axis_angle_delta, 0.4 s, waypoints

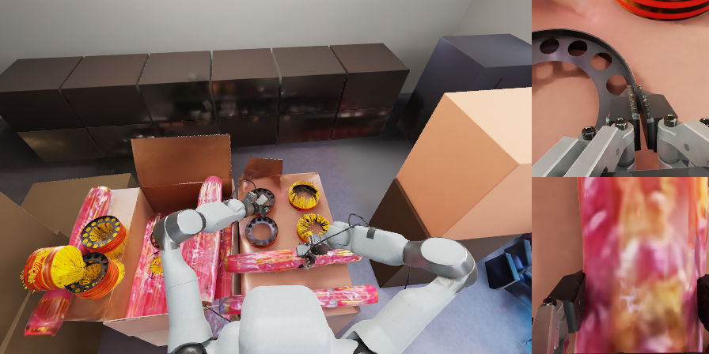R 406 -120 776, 7 43 -90, 99 11 13, 69. L 688 -3 777, 47 -54 -70, -74 -67 2, 3. Camera -52 35 1901, 65 -1 -76, -1 -100 1

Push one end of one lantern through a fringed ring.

right position: 0.1 -0.1 1.3; rotation: 0.42 -0.88 -0.23 0.2; gripper: 2.8
left position: -1.3 0.6 4.2; rotation: -0.86 0.39 0.33 5.0; gripper: 0.0
